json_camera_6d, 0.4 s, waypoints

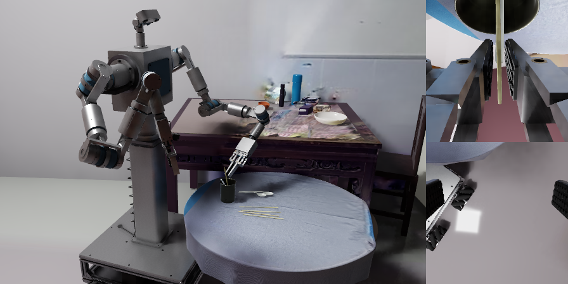R -145 111 1474, 22 93 29, 26 23 -94, 93. L 79 158 1935, -54 77 -33, 73 24 -63, 11. Camera 960, 0 -94 -34
{"right": {"position": [-0.145, 0.111, 1.474], "rotation": [0.939, -0.284, 0.195, 0.265, 0.234, -0.936], "gripper": 0.093}, "left": {"position": [0.079, 0.158, 1.935], "rotation": [0.406, 0.590, 0.697, 0.734, 0.244, -0.634], "gripper": 0.011}}

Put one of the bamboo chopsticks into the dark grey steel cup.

{"right": {"position": [-0.145, 0.110, 1.474], "rotation": [0.939, -0.285, 0.194, 0.264, 0.234, -0.936], "gripper": 0.093}, "left": {"position": [0.089, 0.141, 1.939], "rotation": [0.412, 0.591, 0.694, 0.737, 0.233, -0.635], "gripper": 0.086}}
